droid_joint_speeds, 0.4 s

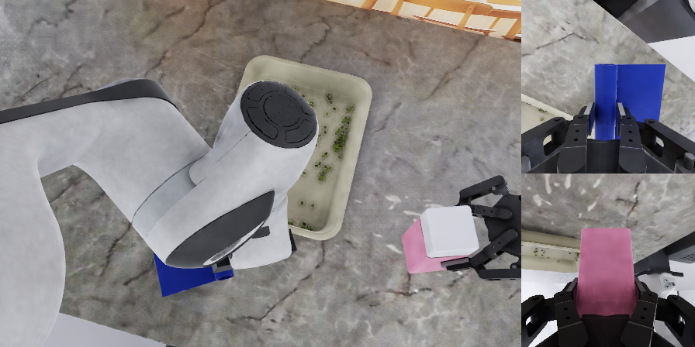R joints 1 22 -17 -122 45 94 -21, 436 -177 145, -34 77 -55, -91 -40 0, 56. L joints -25 -12 4 -155 12 131 71, 338 122 152, -13 20 -97, -55 80 24, 25. Camera 173 3 871, 35 12 -93, 33 -95 0

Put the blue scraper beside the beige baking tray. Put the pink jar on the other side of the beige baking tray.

[-0.08, -0.04, -0.05, 0.01, 0.00, -0.05, 0.02, 0.81, -0.04, 0.19, -0.05, 0.35, -0.14, -0.19, -0.17, 1.00]
